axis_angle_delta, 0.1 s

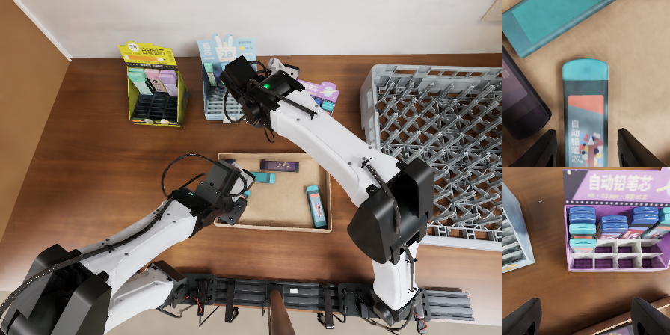R 420 2 186, 57 -20 -80, -32 -95 1, 60. L 225 118 31, 31 -20 -93, -56 -83 -1, 37. Camera 40 10 750, 37 9 -93, 5 -100 -7

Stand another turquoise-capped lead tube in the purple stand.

right position: 0.0 0.0 0.0; rotation: -0.57 0.72 0.41 0.1; gripper: 6.1
left position: -0.1 -0.1 -0.7; rotation: 0.72 0.69 0.00 1.3; gripper: 3.6
